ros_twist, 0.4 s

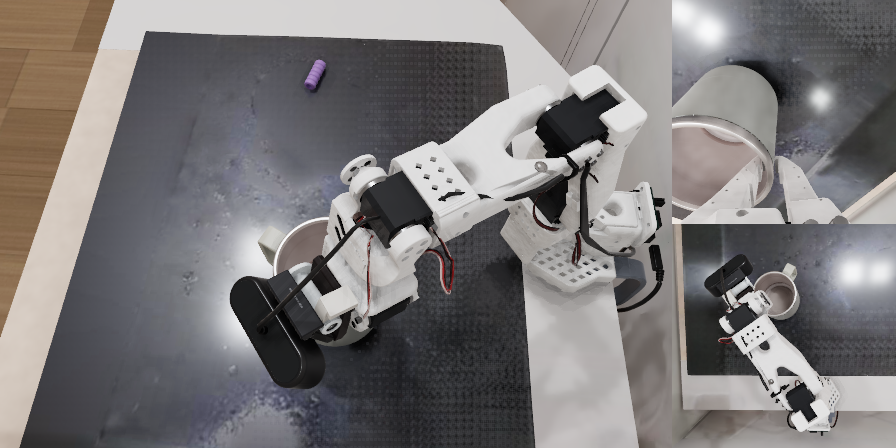R 181 129 106, 12 8 -99, -55 83 0, 6. Camera 175 272 558, 6 -45 -89, -100 -8 -3

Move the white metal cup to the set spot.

twist: {linear: {x: -0.137, y: 0.033, z: -0.057}, angular: {x: 0.05, y: -0.08, z: 0.63}}
gripper: {position: 0.000}
